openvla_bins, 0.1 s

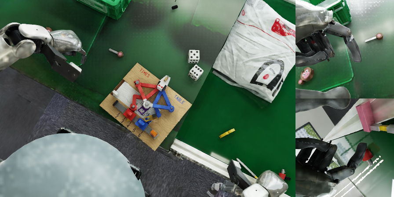R 413 318 1144, 27 51 81, 73 -66 17, 52, tips 95 90 104, 40 158 136, 15 103 70, -4 109 76, -20 104 68. L -248 -114 1063, 2 55 83, -80 51 -32, 38, tips 96 -103 97, 41 -149 134, 15 -102 70, -3 -112 70, -17 -107 70. Camera 1157, 0 -27 -96

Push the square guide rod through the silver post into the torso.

129 129 130 127 129 128 140 128 128 128 128 128 128 128 128 128 128 128 128 128 128 128 128 128 128 128 128 128 124 128 128 128 128 128 128 128 128 128 128 128 128 128 128 128
